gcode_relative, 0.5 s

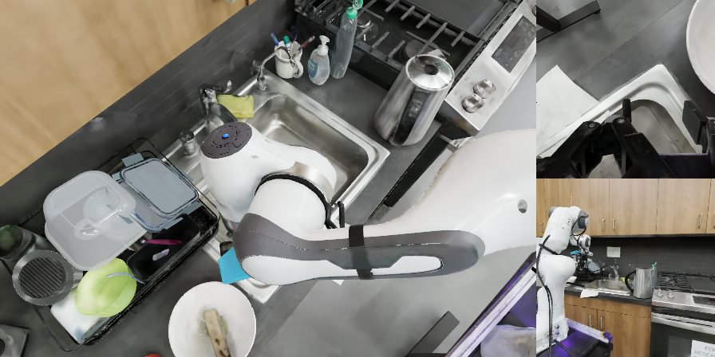R 494 332 282, -28 4 -96, 45 89 -9, 51. Camera 371 430 977, 34 -29 -89, -64 -77 1

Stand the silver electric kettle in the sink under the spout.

G91 G1 X6.6 Y-59.0 Z12.9 A-1.7 B-1.8 C-4.5 S52.2
